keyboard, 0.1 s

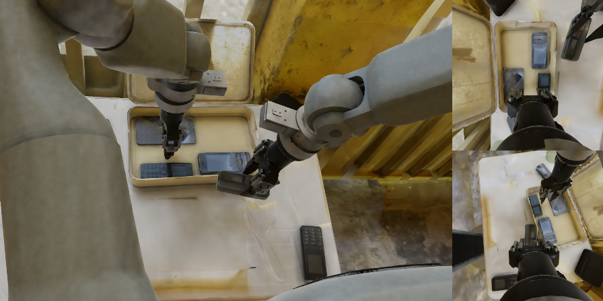R 191 784 424, -27 96 3, 11 0 99, 43. L 30 830 518, 0 100 0, 15 0 -99, 43. Camera 861, 16 83 53, 98 -19 0

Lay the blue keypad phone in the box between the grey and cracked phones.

R> a2 x12 L> a3 r14 w1 x1
